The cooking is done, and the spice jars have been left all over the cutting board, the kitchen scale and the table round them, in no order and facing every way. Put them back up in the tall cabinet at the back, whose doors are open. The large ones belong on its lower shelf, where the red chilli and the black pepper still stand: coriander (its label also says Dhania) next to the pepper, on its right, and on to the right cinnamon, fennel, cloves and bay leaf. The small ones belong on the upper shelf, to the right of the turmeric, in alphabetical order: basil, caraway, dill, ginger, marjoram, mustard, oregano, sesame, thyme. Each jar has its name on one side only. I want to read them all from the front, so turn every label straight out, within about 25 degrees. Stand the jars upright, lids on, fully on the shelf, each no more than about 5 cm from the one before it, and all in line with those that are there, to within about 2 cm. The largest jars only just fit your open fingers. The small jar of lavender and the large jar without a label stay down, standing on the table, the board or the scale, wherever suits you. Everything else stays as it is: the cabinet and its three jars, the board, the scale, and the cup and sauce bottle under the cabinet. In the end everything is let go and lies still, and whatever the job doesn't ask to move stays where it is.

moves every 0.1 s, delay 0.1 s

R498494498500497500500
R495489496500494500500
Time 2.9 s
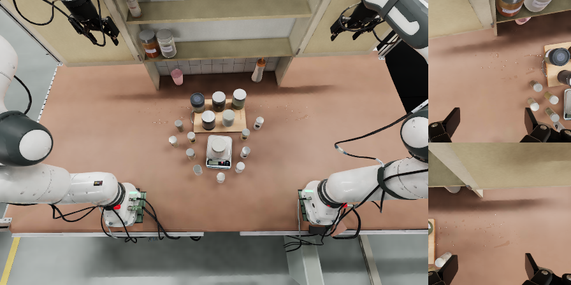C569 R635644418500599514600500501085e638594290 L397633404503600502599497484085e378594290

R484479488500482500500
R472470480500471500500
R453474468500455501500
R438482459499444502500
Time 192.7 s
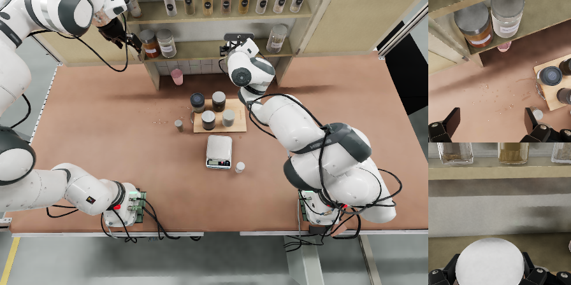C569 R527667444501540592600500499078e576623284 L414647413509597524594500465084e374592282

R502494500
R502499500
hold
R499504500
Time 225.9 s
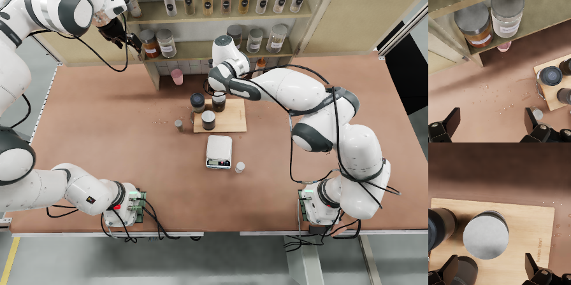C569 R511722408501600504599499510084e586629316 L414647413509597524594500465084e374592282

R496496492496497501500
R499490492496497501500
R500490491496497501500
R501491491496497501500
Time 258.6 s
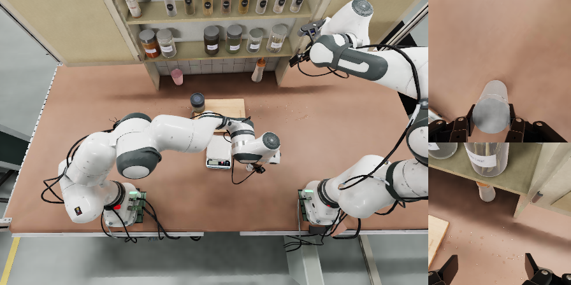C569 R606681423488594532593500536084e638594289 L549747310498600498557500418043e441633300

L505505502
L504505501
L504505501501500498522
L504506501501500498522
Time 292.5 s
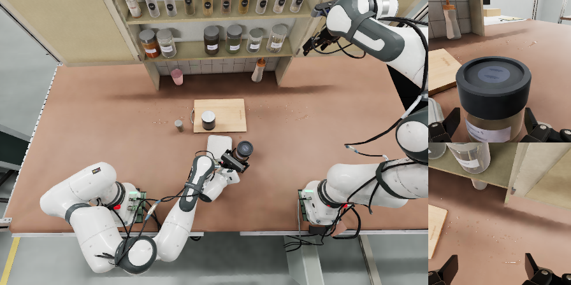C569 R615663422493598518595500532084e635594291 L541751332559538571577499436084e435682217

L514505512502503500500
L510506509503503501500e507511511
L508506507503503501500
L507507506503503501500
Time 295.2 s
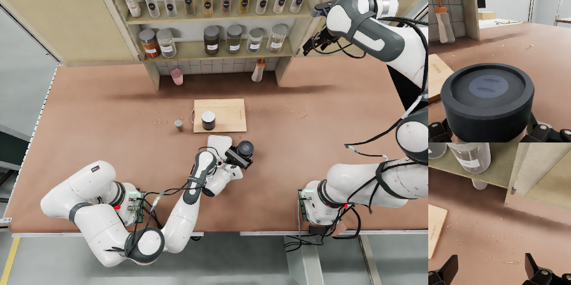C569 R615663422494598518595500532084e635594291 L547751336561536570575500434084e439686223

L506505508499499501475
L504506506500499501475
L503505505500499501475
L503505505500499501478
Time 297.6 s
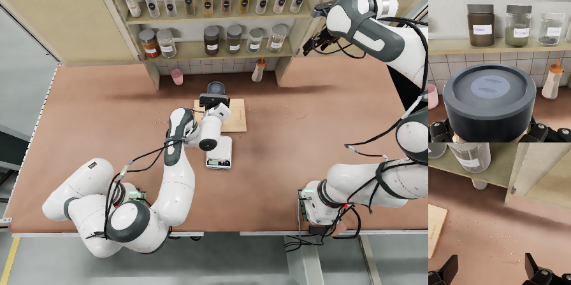C569 R615663421494598518595500532084e635594291 L501698398510535593599500490081e446648241

L456466563498487501490
L458466565498488501490
L459467566498489501490
L460467567499489500490
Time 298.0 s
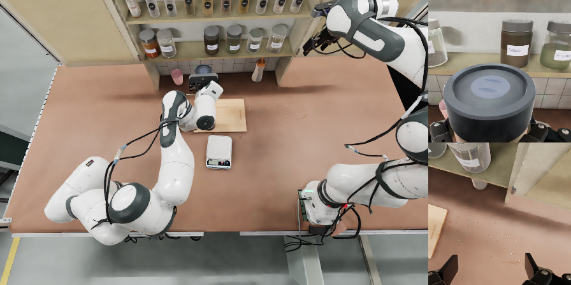C569 R615663421494598518595500532084e635594291 L488690415496536593600500504081e449644252

L465470562499491500490e502487551
L470473556499494501490
L480480541499497501490
L489486528
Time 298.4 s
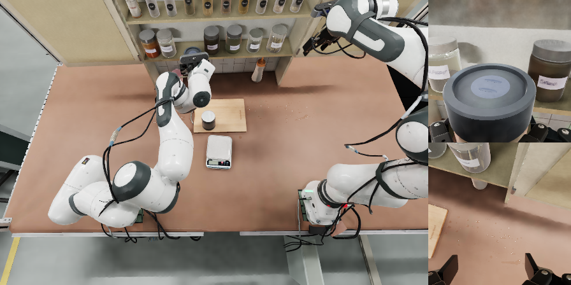C569 R615663421494598518595500532084e635594291 L474681436485536592599500516081e451642268

L498492513
L504496504
L506496499
L505496499
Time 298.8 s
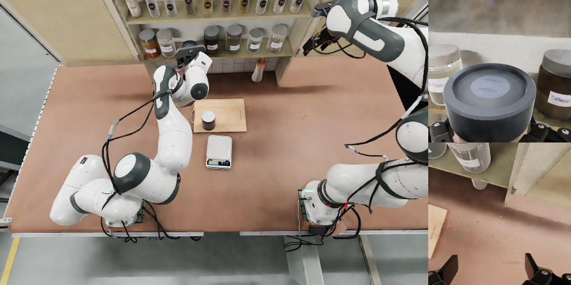C569 R615663422494598518595500532084e635594291 L471679442484536592598500517081e451641274

L503496499
L502496499
L502496499
L501497499
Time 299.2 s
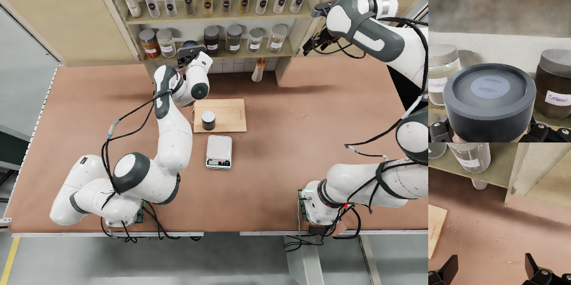C569 R615663422494598518595500532084e635594291 L472679442484536592599500517081e450641274

hold
hold
hold
hold
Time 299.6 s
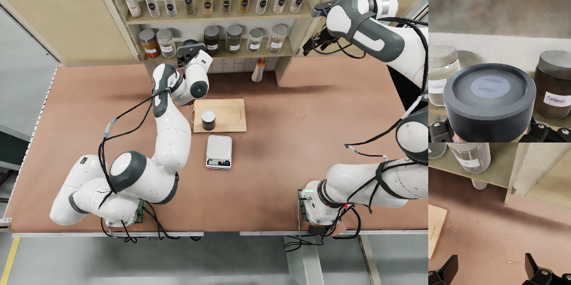C569 R615663422494598518595500532084e635594291 L472678442485537592599500516081e449639274

hold
hold
hold
hold
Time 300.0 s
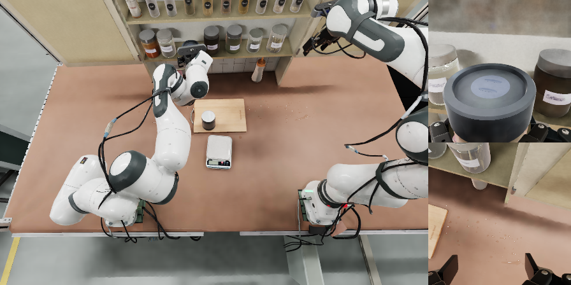C569 R615663422494598518595500532084e635594291 L472679441485538591599500516081e449639275

L500500511
L501501520
L498502538
L496502553
L493502564
L493502569
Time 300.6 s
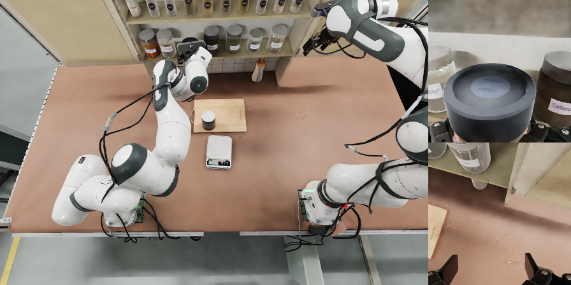C569 R615663422494598518595500532084e635594291 L471680450484538591599500517081e449640282

L495502562
L499503553
L502506536
L504509523
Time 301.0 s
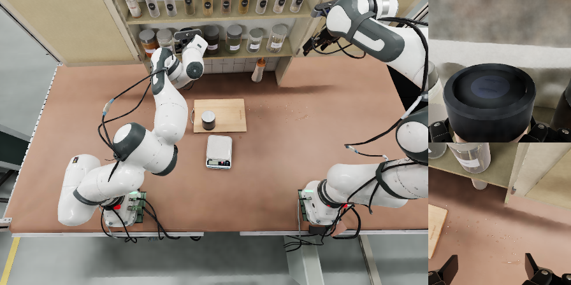C569 R615663422494598518595500532084e635594291 L466681467485539591599500517081e446641298

L505511511
L505511503
L505507502
L504503502
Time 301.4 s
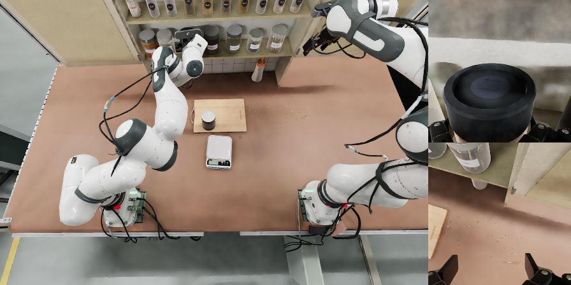C569 R615663422494598518595500532084e635594291 L466684470484539591599501516081e446643302

L504501502
L503501502
L503501502
L503501502
L503501502
L503501502
L502501502
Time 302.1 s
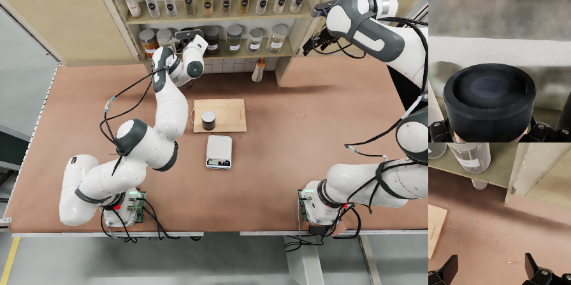C569 R615663422494598518595500532084e635594291 L467684470485538591599501516081e446644302

L501501501
L500500501
hold
hold
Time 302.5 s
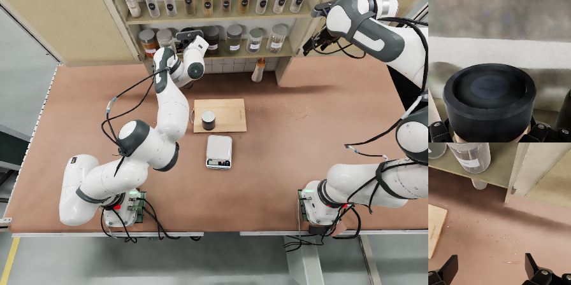C569 R615663422494598518595500532084e635594291 L467684470485537592599501516081e447646302

hold
hold
L498501498500500500514
L497502496
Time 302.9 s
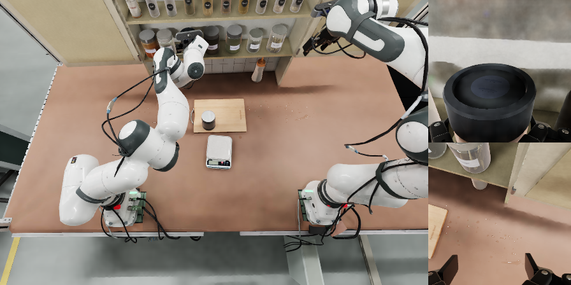C569 R615663422494598518595500532084e635594291 L467684470485537592599500516081e447646302

L496501492
L495501489
L493502486
L492503483
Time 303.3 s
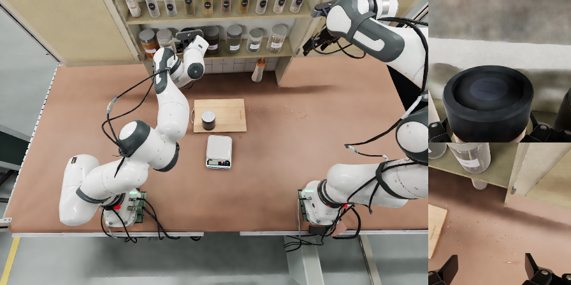C569 R615663422494598518595500532084e635594291 L468683470485536592599500516085e447646301

L493505481
L494506480
L495506475
L496506471
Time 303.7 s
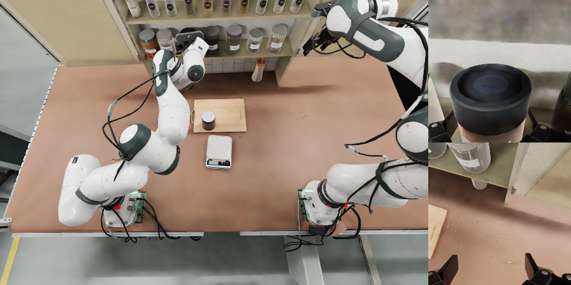C569 R615663422494598518595500532084e635594291 L468682467485535592599500515085e448646298

L497507462
L497508455
L497500453496499499500
L496492453495499499500
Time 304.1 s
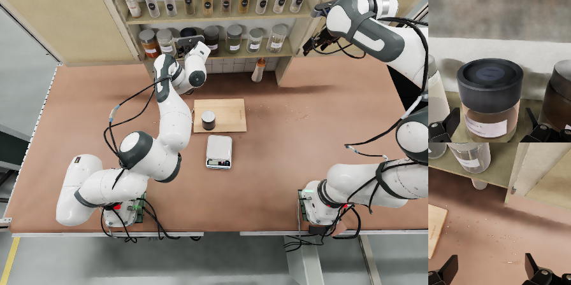C569 R615663422494598518595500532084e635594291 L470681459486534593599501515085e450644291

L490480452490499498500
L483474450484498497500
L464483445476499496500
L450495441469500495500
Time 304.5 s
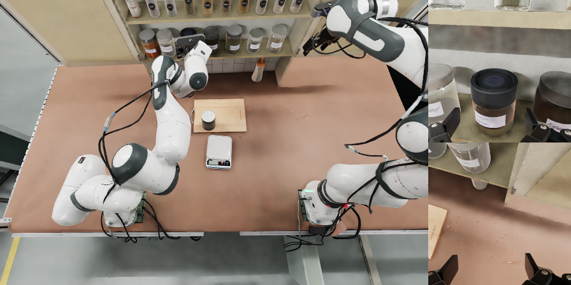C569 R615663422494598518595500532084e635594291 L470669449484535592599499517085e448637280

L433519442464505495500
L425540444461510495500
L424559449460515496500
L428571453461519496500
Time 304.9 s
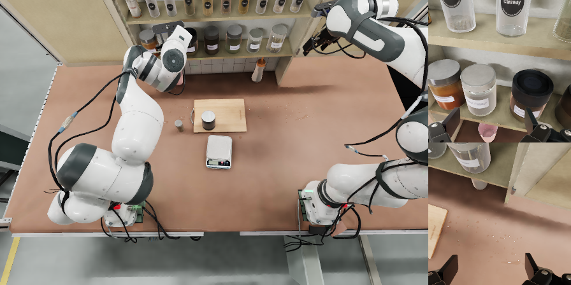C569 R615663422494598518595500532084e635594291 L449661438484555582598499519085e431614273

L439576457464521497500
L449575461468523497500
L463569464474522498500
L473562468480520500500
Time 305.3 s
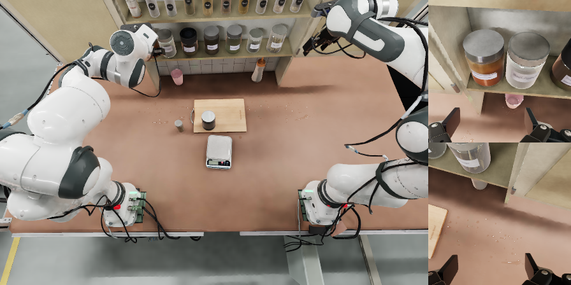C569 R615663422494598518595500532084e635594291 L423671431495575566600500507085e405598276

L489551471486516500500
L499540474490513502500
L508532477493510502500
L513529480494508503500
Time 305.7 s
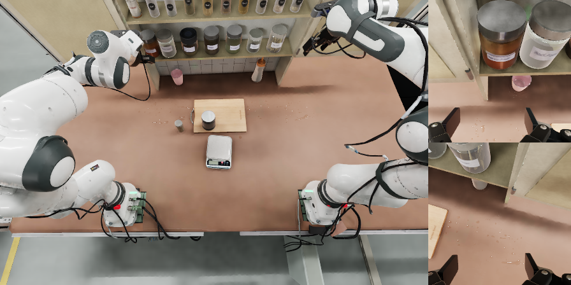C569 R615663422494598518595500532084e635594291 L413678427503581558600498497085e394594278

L513528482494507503500
L512527484494506503500
L511527484494506503500
L511527484494506503500
